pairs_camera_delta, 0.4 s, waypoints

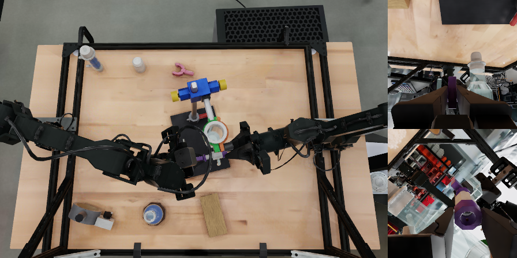R 90 62 724, -97 24 -5, 17 52 -83, 23. L 13 81 720, 74 -4 67, -24 -95 21, 10. Camera 949, -1 -21 -98

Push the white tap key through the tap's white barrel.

R: position x=+0 y=+0 z=+0 rotation rx=-9.7 ry=+2.4 rz=-1.0 grip=-23 | L: position x=+2 y=+0 z=+1 rotation rx=-0.1 ry=-0.1 rz=+0.0 grip=-10
